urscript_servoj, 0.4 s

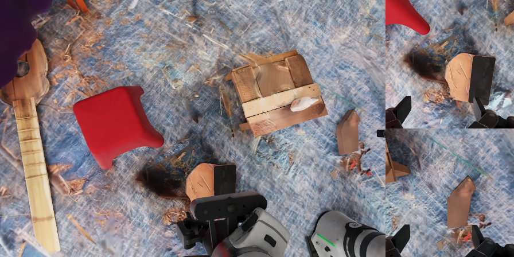R joints -9 -36 -16 -165 -9 134 -7, 319 -388 211, 10 1 -100, -18 -98 -3, 89. L joints -4 -59 -12 -172 -9 121 2, 276 193 251, 15 2 -99, -18 -98 -4, 89. Camera 449 258 772, 4 -16 -99, -26 -96 14
servoj([-0.1593, -0.6282, -0.2767, -2.8780, -0.1622, 2.3467, -0.1136]) # right
rq_move(0) # right
servoj([-0.0760, -1.0277, -0.2143, -3.0017, -0.1648, 2.1161, 0.0391]) # left
rq_move(0) # left

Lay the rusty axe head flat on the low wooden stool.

servoj([-0.1712, -0.3197, -0.3244, -2.8438, -0.1726, 2.5386, -0.1083]) # right
servoj([-0.1819, -0.7825, -0.3403, -2.9788, -0.2666, 2.1804, -0.0526]) # left
